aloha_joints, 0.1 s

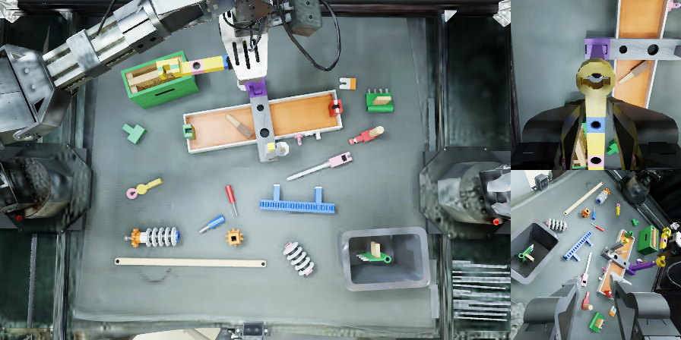R joints 9 -66 32 -6 78 145, -7 -304 340, -2 70 -71, 72 50 47, 32. L joints 27 32 -40 0 96 16, 232 25 182, 1 0 -100, -98 -18 -1, 20. Camera -5 -7 717, 7 1 -100, 1 -100 0
[0.473, 0.566, -0.700, 0.003, 1.680, 0.273, 0.31, 0.162, -1.147, 0.554, -0.105, 1.362, 2.535, 0.51]

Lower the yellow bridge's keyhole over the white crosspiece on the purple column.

[0.472, 0.562, -0.671, 0.004, 1.661, 0.267, 0.00, 0.195, -1.102, 0.549, -0.143, 1.355, 2.566, 0.50]
